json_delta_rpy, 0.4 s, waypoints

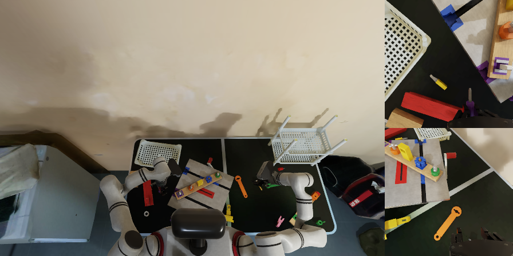R 345 -332 153, 30 32 -90, 84 -53 9, 43. L 284 196 117, -7 12 -99, -85 -53 0, 13. Camera -12 21 1329, 50 0 -87, 0 -100 0

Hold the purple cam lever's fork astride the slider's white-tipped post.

{"right": {"position": {"x": -0.8, "y": -0.5, "z": 0.1}, "rotation": {"roll": 0.4, "pitch": 0.0, "yaw": -0.3}, "grip": 0.69}, "left": {"position": {"x": -6.5, "y": 5.8, "z": -48.1}, "rotation": {"roll": 0.4, "pitch": 0.6, "yaw": -12.6}, "grip": 0.00}}
